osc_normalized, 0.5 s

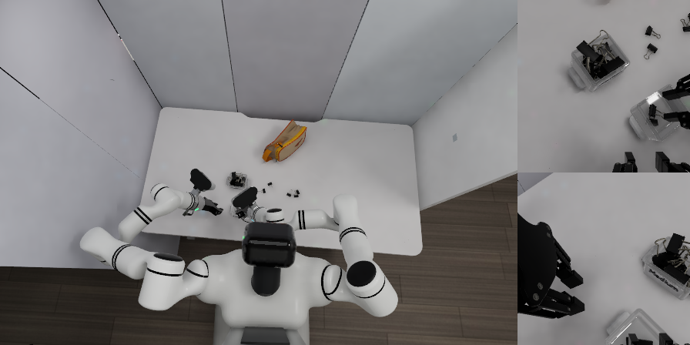R 266 97 60, 30 38 -88, 65 -75 -11, 27. L 255 193 92, 10 -36 -93, -64 -74 22, 27. Camera 15 12 1276, 32 2 -95, 4 -100 0

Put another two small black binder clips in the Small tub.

[0.043, -0.161, 0.060, -0.025, 0.016, -0.040, -0.03, 0.071, -0.110, 0.018, 0.044, -0.015, -0.111, 0.13]
